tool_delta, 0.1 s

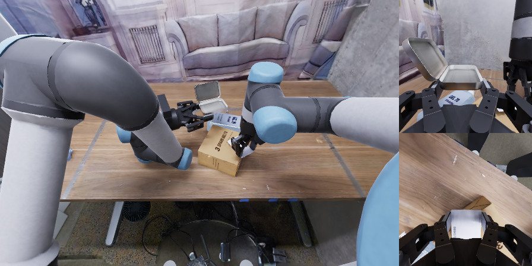R 150 517 396, 0 100 -1, -87 -1 -50, 50. L 13 439 512, 94 1 34, 34 0 -94, 60. Camera 633, -2 73 68, 100 2 0

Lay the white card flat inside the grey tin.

R494499459502500486460 L500500500500500500460
